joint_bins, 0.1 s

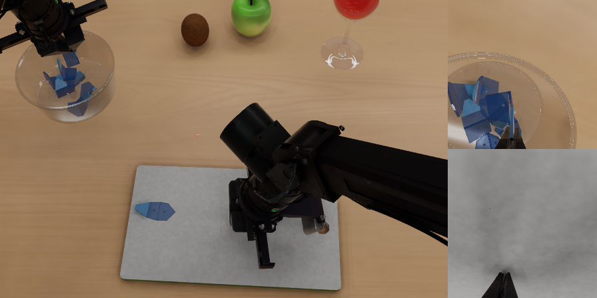R joints 45 110 74 -36 -13 130, 263 18 24, 1 36 -93, -99 -11 -5, 0. L joints -2 136 132 -68 0 -24, 536 288 90, 29 -2 -96, 37 -92 13, 1. Camera 3 2 722, 48 4 -88, 2 -100 -4

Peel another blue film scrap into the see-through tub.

128 128 127 129 127 128 0 128 128 128 128 128 128 0
